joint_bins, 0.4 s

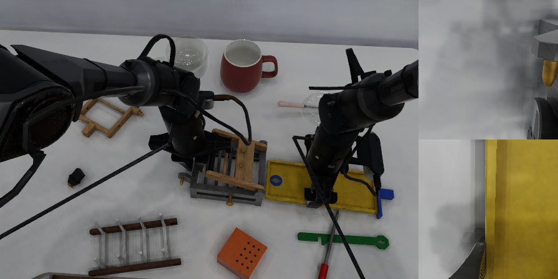R joints 16 138 -71 0 27 113, 349 -196 23, -1 0 -100, -100 9 1, 84. L joints -32 146 -97 -8 41 -24, 368 25 38, -2 -14 -99, -7 -99 14, 14. Camera 8 -16 694, 54 3 -84, 5 -100 0

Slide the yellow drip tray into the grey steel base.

129 128 127 128 128 128 110 128 128 128 128 128 129 0
